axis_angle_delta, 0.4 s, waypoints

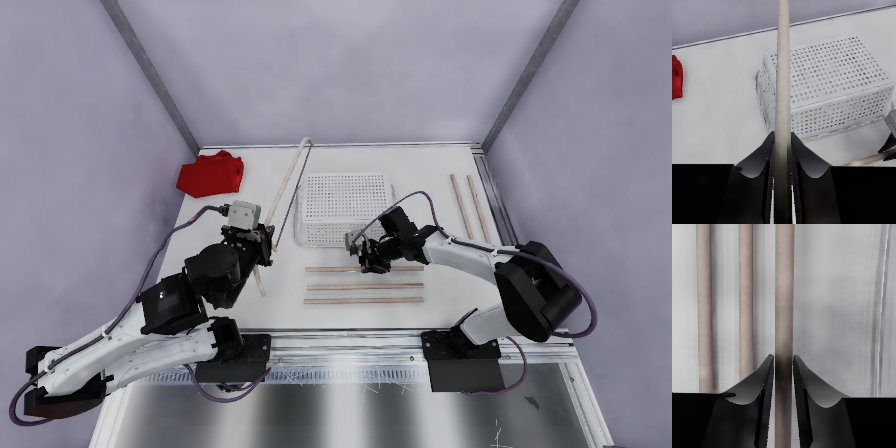R 209 -57 63, -1 71 -71, 100 1 0, 14. L 202 167 315, 94 -28 -18, -28 -96 0, 10. Camera -114 14 860, 51 1 -86, -1 -100 -2

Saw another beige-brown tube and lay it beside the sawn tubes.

right position: -0.2 -0.2 -4.2; rotation: -0.70 0.61 -0.38 1.3; gripper: 0.0
left position: 0.0 0.1 -0.1; rotation: -0.39 -0.57 -0.72 0.2; gripper: 0.0
